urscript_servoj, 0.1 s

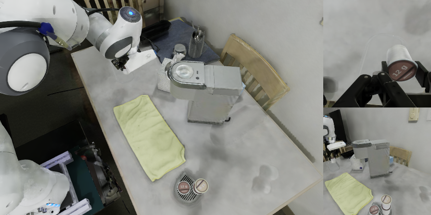R joints 3 18 27 -124 15 146 -83, 491 330 153, -6 30 -95, -99 -14 2, 45. Camera 291 -336 888, 27 44 -86, 86 -51 0
servoj([0.0443, 0.3225, 0.4774, -2.1558, 0.2598, 2.5402, -1.4408])
rq_move(125)

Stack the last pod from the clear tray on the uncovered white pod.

servoj([-0.0265, 0.1602, 0.4945, -2.3427, 0.4064, 2.5995, -1.4665])
rq_move(240)
